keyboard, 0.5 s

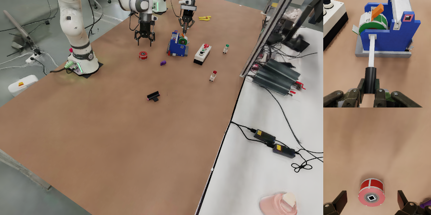R -76 794 1159, -2 95 -31, 100 1 -4, 88. L 239 774 1369, -11 80 -59, -99 -2 16, 20. Camera 863, 5 80 60, 100 -6 0

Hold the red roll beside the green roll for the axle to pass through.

R> a1 L> x20
